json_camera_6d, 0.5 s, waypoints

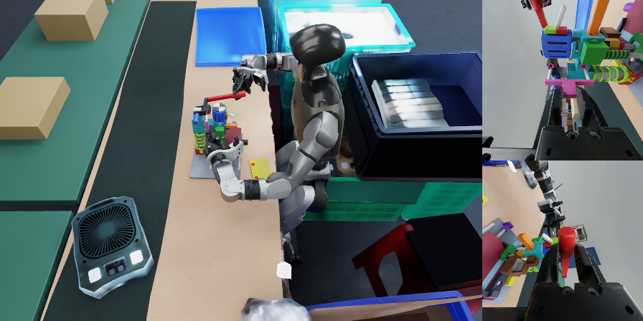R -16 -215 1061, -28 79 -55, -24 -61 -75, 20. L -102 -83 1030, -34 -73 59, 0 62 78, 20. Camera 948, 0 -61 -79
{"right": {"position": [-0.016, -0.215, 1.061], "rotation": [0.927, 0.080, -0.367, -0.245, -0.613, -0.751], "gripper": 0.020}, "left": {"position": [-0.102, -0.083, 1.030], "rotation": [0.940, -0.267, 0.214, 0.000, 0.624, 0.781], "gripper": 0.020}}

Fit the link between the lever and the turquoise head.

{"right": {"position": [-0.016, -0.216, 1.061], "rotation": [0.927, 0.080, -0.367, -0.245, -0.614, -0.751], "gripper": 0.000}, "left": {"position": [-0.103, -0.088, 1.033], "rotation": [0.946, -0.252, 0.205, -0.005, 0.621, 0.784], "gripper": 0.000}}
